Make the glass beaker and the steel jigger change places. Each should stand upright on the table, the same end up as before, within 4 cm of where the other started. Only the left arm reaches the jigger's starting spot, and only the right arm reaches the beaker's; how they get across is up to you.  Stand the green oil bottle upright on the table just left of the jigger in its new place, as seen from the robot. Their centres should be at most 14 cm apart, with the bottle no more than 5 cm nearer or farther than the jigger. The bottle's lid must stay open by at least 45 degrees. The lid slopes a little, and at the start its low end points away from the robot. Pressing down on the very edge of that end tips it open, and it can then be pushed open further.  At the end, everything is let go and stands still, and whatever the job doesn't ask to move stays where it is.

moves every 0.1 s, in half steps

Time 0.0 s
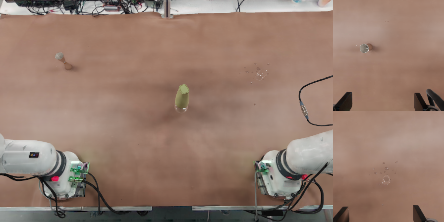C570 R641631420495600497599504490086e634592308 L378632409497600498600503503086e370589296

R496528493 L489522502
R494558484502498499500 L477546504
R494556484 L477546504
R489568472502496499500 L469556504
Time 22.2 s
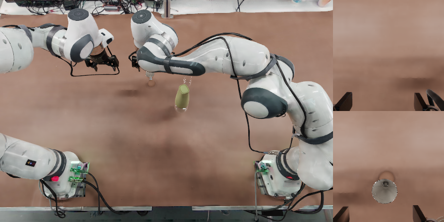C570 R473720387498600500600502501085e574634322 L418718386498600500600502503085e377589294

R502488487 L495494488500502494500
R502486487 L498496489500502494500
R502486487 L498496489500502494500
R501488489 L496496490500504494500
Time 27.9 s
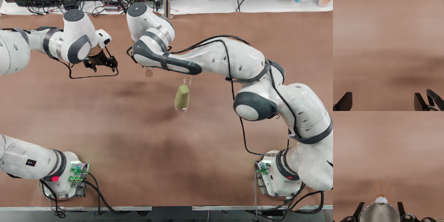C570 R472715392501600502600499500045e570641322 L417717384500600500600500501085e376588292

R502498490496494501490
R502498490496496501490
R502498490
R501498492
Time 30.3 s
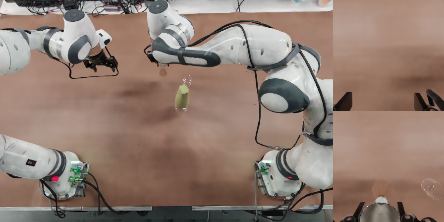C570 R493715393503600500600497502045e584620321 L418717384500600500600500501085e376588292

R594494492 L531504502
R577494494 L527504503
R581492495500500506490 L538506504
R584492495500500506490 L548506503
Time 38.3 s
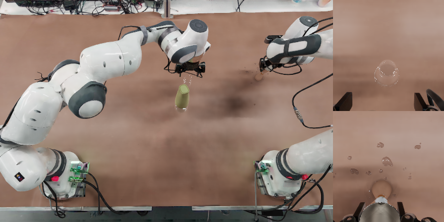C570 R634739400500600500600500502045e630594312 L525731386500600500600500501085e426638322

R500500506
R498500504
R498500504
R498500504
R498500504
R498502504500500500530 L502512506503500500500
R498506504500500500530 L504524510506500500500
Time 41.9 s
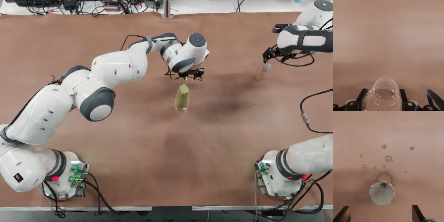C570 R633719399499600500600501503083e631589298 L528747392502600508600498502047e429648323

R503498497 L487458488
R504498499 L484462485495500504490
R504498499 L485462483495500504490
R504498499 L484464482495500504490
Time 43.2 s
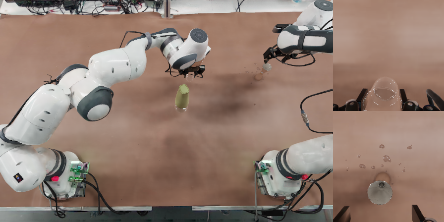C570 R634719399500600500600500502083e631589297 L527741392501600509600499502047e429645322

L487486485
L491490487
L491494487
L491498487
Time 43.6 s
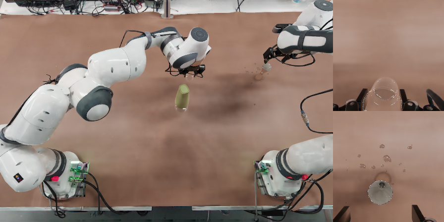C570 R634719399500600500600500502083e631589297 L527740392500600508600500502047e429644322

L492498488
L492498488
L492498488
L492498488
L492498488
L492498488
L494498490
L494498490
L494498490
L494498490
L494498490
L494498490
L494498490
L494498490
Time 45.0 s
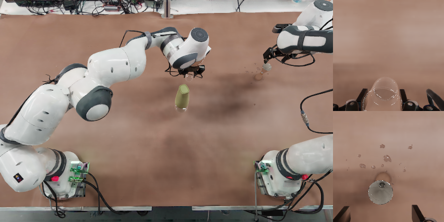C570 R633719399500600500600500502083e631589297 L526740391499600508600501501047e429644322

L496496493
L498498494
hold
hold
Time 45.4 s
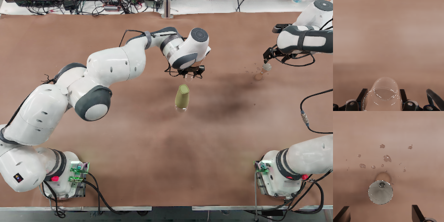C570 R633719399500600500600500502083e631589297 L526739391499600508600501501047e428643322

hold
hold
hold
hold
hold
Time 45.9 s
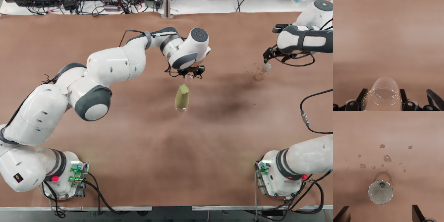C570 R633719399500600500600500502083e631589297 L526739390499600507600501502047e428643322

hold
hold
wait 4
L471500507
L441500512
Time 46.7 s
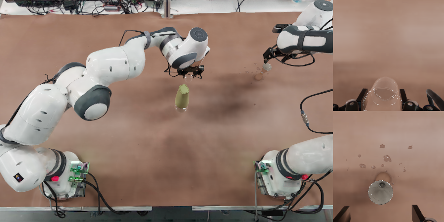C570 R633719399500600500600500502083e631589297 L525740391499600507600501502047e427642322

L443500511
L426496509
L417494506
L409494506
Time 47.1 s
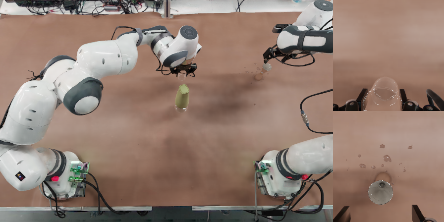C570 R633719399500600500600500502083e631589297 L514740393499600507600501504047e422634324

L425496502
R490496495 L420496503499506498490
R479490492 L419496505499506498490
R471486488 L412496506500506497490
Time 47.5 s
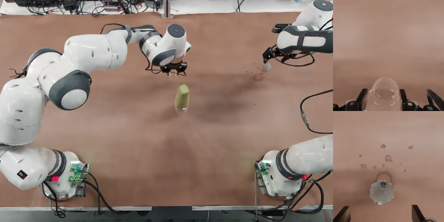C570 R632718399500600500600500502083e631589297 L502740395499600506600501504047e416625324

R475486487 L430496506500506497490
R466480479 L427494505502506499490
R456476475 L425494505502506499490
R448472471 L417494509502506499490
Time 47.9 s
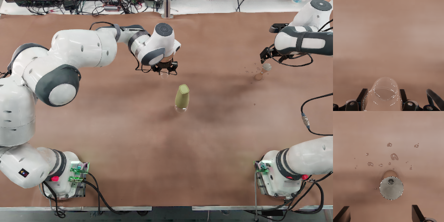C570 R627716397500600501600500501083e631588294 L490740396498600506600501505047e409619324

R456476475 L434494507500506497490
R455474473 L429492510500506497490
R454474472 L426492512502506499490
R449472470 L416492513503506497490
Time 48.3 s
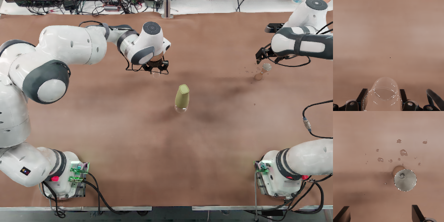C570 R620713394500600501600500501083e631587290 L478740398498600506600501505047e404614323

R459476475 L436492512503506497490
R456474475 L431492513503506497490
R455474473 L427492514502506499490
R448472471 L418492516502506499490
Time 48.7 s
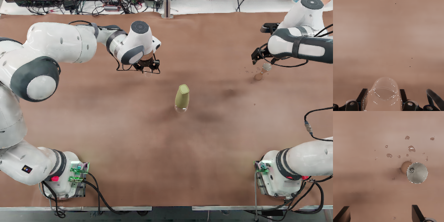C570 R613709391500600501600500501083e630586286 L467740399498600506600501504047e399610322

R458476476 L434492516503506497490
R456474475 L430490517503506497490
R455474473 L427490517503506497490
R448472471 L418490519503506497490
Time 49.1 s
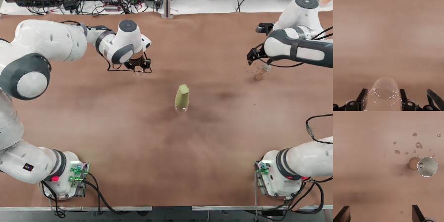C570 R606706388500600501600500502083e630586282 L455740400499600505600501504047e394607321

R458476476 L435490517503506497490
R453474474 L431490518503506497490
R452474473 L428490518503506497490
R445472471 L419490520503506497490
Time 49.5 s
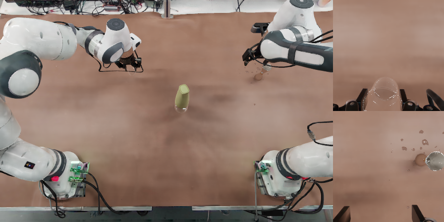C570 R599702385501600501600499502083e630586279 L443740402499600505600501504047e389605320

R455476476 L436490519504506499490
R450474477 L432488520504506499490
R446474475 L429488520504506499490
R439470474 L421488522503506497490
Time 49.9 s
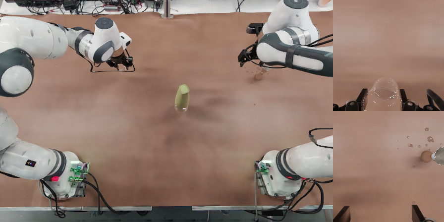C570 R593699381501600501600499502083e630586276 L432741403499600505600501504047e385603319

R449474478 L436488522503506497490
R445472480 L432488523504506499490
R440472478 L429488522504506499490
R432470477 L419488523504506499490
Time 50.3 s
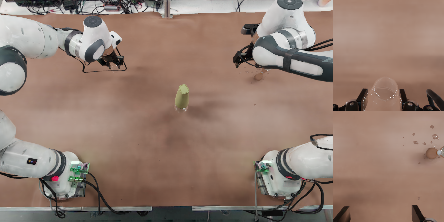C570 R587696378502600502600498502083e630586274 L420740405499600505600501504047e381601318

R440474481495500504500 L436488522504506499490
R436474479495500504500 L432488523504506499490
R435474477494500505500 L429488522503506497490
R427472474494502505500 L421488525503506497490
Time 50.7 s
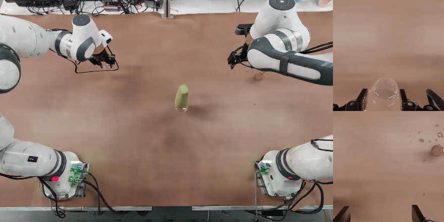C570 R580693375503600502600497502083e629586272 L408740407499600504600501504047e377600318

R435476477495502507500 L436488524504506499490
R432476474495502507500 L432488525504506499490
R428476473494500508500 L429490525504506499490
R423474470494500508500 L419490526504508499490
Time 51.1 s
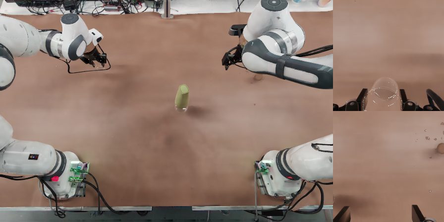C570 R572691372503600503600497502083e629586272 L397740408499600504600501504047e374600318

R434478473492500507500 L433490524506506498490
R431480473492502507500 L430488524506506498490
R428480473492502507500 L429488525504506499490
R420480469492502507500 L418488527504506499490
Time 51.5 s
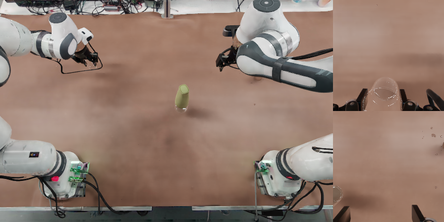C570 R565688369503600503600497502083e628586271 L385741410500600505600500504047e370599318

R429484474492500507500 L435488526506506500490
R427486474492500507500 L430488527506506500490
R424490474492500507500 L427488529504506499490
R417490472491500508500 L417488530504506499490
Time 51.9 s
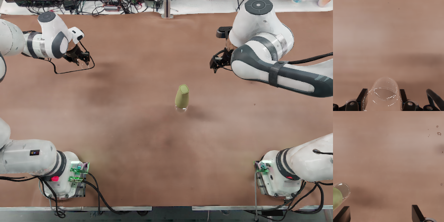C570 R558686365503600505600497502083e627586271 L374741411500600505600500505047e367599318

R426494477490500506500 L433488530504506499490
R424496477490500506500 L428488534504506502490
R418498476488502505500 L427490538504506502490
R408498474488502505500 L417490542504508502490
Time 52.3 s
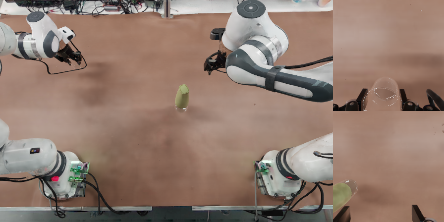C570 R551684362503600505600497502083e627586271 L362740411499600505600500505047e364599318

R418502479487500506500 L432492541504508499490
R415504479487500506500 L428506542503506500490
R411504477487500506500 L426522544502506499490
R405504474488500505500 L423534546502506499490
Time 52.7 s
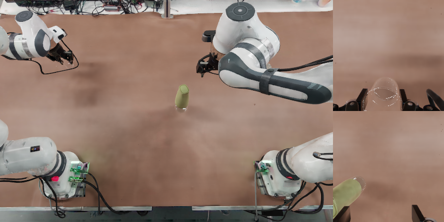C570 R543683358502600505600498502083e625586272 L351740412500600506600500504047e361600318

R393504466488500505500 L440548547502506499490
R388506463487500503500 L459556547503506500490
R401508470487500503500 L479550545503506500490
R408508477489498502500 L492540545503508500490
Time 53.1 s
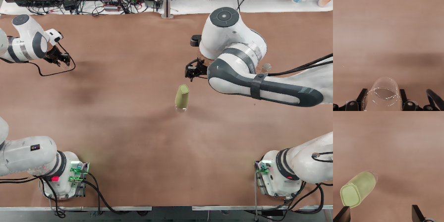C570 R532683353501600505600499501083e622586276 L346746412500600505600500505047e358603322

R418510482489498502500 L493530543503508500490
R424508487490498501500 L493520543504508502490
R431508489492500499500 L492516542504506502490
R444508494492500499500 L493514541504506502490
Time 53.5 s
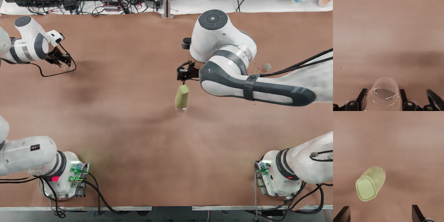C570 R524683349500600503600500501083e619587279 L346749413500600505600500505047e357605323

R449508497492498499500 L492516539504506502490
R456508499494498500500 L492518539504506502490
R456508499494498500500 L492520539504506502490
R458508497494498500500 L492520539504506502490
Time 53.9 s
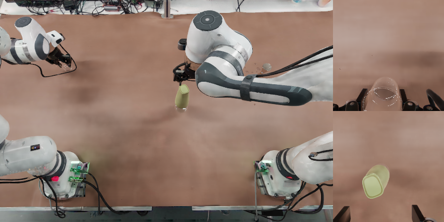C570 R521683348500600503600500501083e618587280 L346749413500600505600499505047e357605324

R455508497494498500500 L492520539504506502490
R456510499494498500500 L492520539504506502490
R462510502493498498500 L492516539504506502490
R469510504493498498500 L492514539503506500490
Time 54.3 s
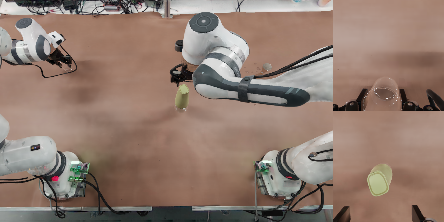C570 R519683347500600503600500501083e617587281 L346751413500600505600499505047e357606325

R473510505493498498500 L492512539503506500490
R473510505494498500500 L492510539503506500490
R476508506494498500500 L492510536503506500490
R476508506494498500500 L492510536503506500490
R476508506494498500500 L492510536503506500490
R476508506494498500500 L492510536503506500490
R476508506494498500500 L492510536503506500490
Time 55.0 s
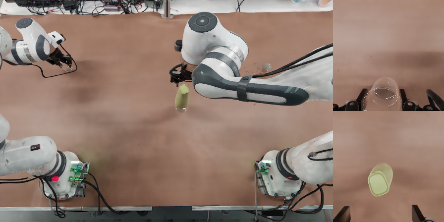C570 R518683347500600502600500501083e617587282 L346751414500600505600499504047e357606325

R476508506494498500500 L492510536503506500490
R477508504 L492510534501506502490
R483508505 L494508527
R490506504 L496504517
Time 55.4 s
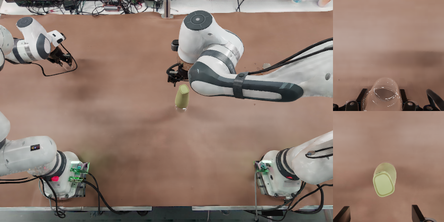C570 R515684348500600501600500502083e615588285 L345752417501600506600499502047e356608327

R497504503 L499500508
L500500506
hold
hold
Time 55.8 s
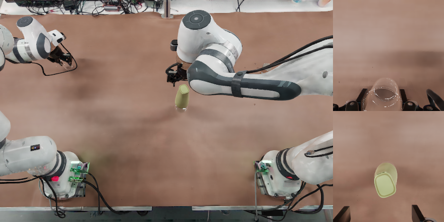C570 R515684348500600500600500502083e614588286 L345752418500600507600499502047e356608327

hold
hold
hold
hold
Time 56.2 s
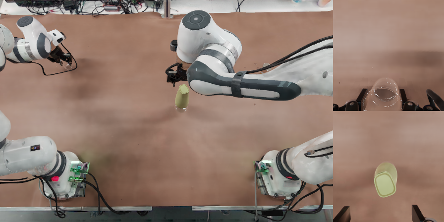C570 R515684348500600500600500502083e614588286 L345752418500600506600500502047e357608328

hold
hold
R502512506500490500500 L502500499500500500529
R502524509500480500500 L502500499500500500529
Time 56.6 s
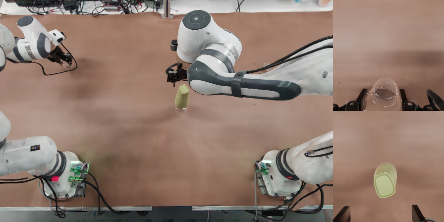C570 R515684348500600500600500503083e614588286 L345752418500600506600500502050e357608328

R501540513500470500500 L502500499500500500529
R499552517498464501500 L502498499500500500522
R496560520500460503500 L500482497500500500511
R494562521500458503500 L499466498
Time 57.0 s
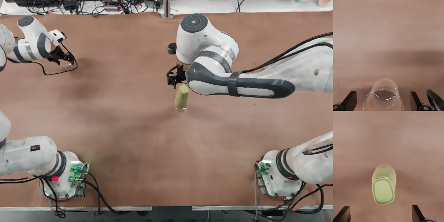C570 R516690350502600500598498518083e613589289 L345752418500600506600500501076e357608328

R495562518501460504500 L499448496
R495562515501462504500 L501432492
R495560512501472504500 L501408486497500500505
R498560510501482504500 L503390479494500500505
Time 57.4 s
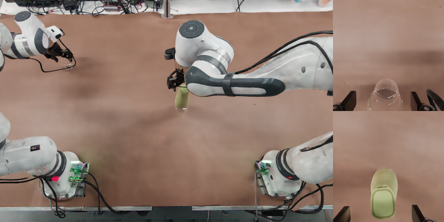C570 R515698352502600499595498531083e611590293 L344746420500600505600500501079e357606325

R498550507501488504500 L504398478494500500505
R500546506501490504500 L503394476
R498542504501492504500 L504394475494500500500
R498538504501492504500 L504406475494498500500
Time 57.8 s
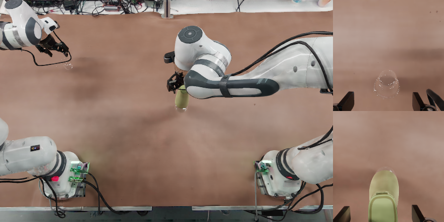C570 R515703352502600499594498533083e609591295 L344732419500600503600500501081e359601319

R500538503501494504500 L504408478494498500500
R500538503501494504500 L504412478494498500500
R501530504502494506460 L504436480
R501522504504494505460 L503458482
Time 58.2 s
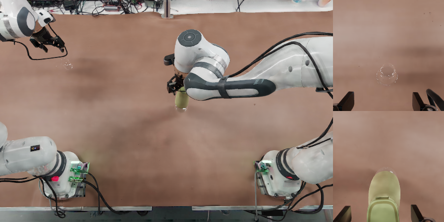C570 R515707352502600499594499534073e608592296 L344722418500600500600500501081e360598315

R501516504504494505460 L502476485
R501512504503496503460 L502486485
R500510503501496504460 L502488485
R501510502501496504460 L502488485
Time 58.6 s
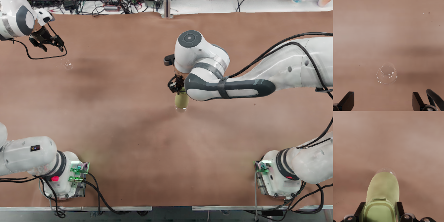C570 R515707353502600499594498534044e608592297 L345721418500600500600500501081e360598314

R501510502501496504460 L502488485
R501510502501496504460 L502488485
R501510502 L502488485
R501510502 L501488486
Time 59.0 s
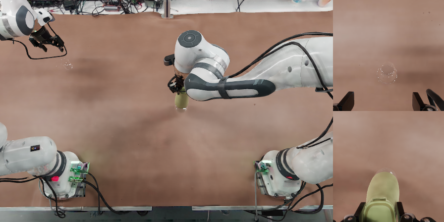C570 R515707353502600499594498534044e608592297 L345721417500600499600500501081e360598314

R501510502 L502488487
R501510502 L502492487
R501490502 L501496489
R501472502 L501498489
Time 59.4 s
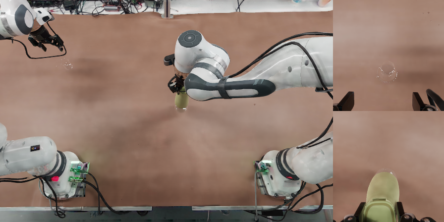C570 R515707353502600499594499535044e608592297 L345720417500600499600500501081e360597313

R500460500 L501500489
R500458500 L501500489
R500448500 L501500489
R503444497 L501500489
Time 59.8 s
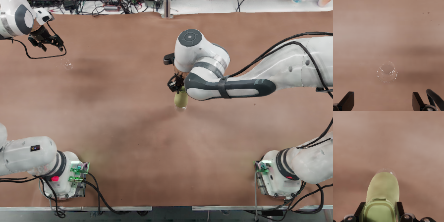C570 R514706353501600500594499535044e609592296 L345720417500600499600500501081e360597313

R505442496 L501500489
R508442493 L502498490
R509444492 L501498492
R508444491 L499498496
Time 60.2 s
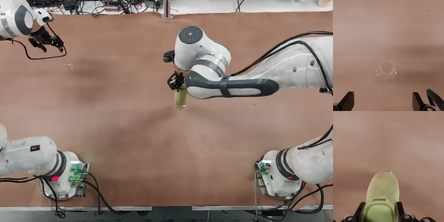C570 R514702354501600501594499535044e609591295 L345720416500600499600500501081e360597313

R506446489
R505450488
R507456486
R507460486
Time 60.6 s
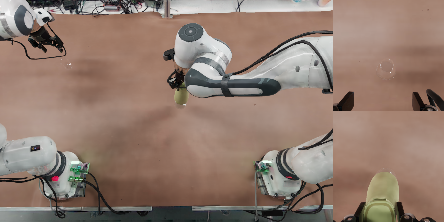C570 R514700355501600502594498535044e610591294 L345720416500600499600500501081e361597312

R505464485
R505466485
R505466485
R505466485
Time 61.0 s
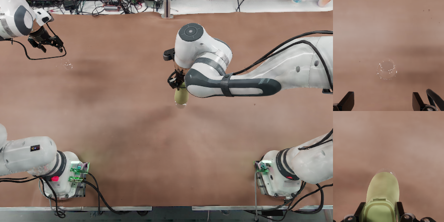C570 R514700355501600502594498535044e610591294 L345720415500600499600500502081e360596312

R505466485
R505466485
R505468488
R505476493
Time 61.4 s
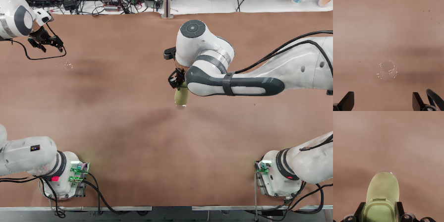C570 R515696353500600500593500536044e611590292 L345720416500600499600500502081e360596312

R503488497
hold
R501508502
R500512500
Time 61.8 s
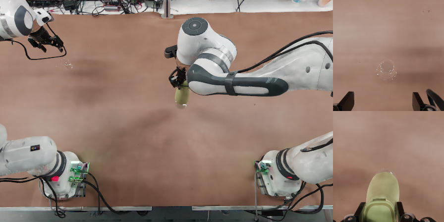C570 R515694353500600500593500536044e612590291 L345720416500600500600500502081e360596312

R499510498
R499510498
R496510498
R496510498
R496510498
R496510498
R496510498
R496510498
R496510498
R494508500
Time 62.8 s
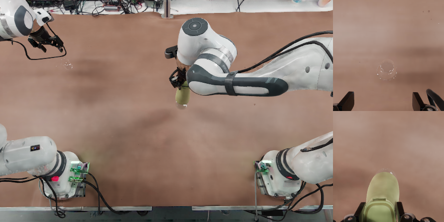C570 R516695353500600500593500536044e612590291 L345720416500600500600500502081e360596312

R494506500
R493504501
R493504501
R519504515
R545504530500502500490
R545504530
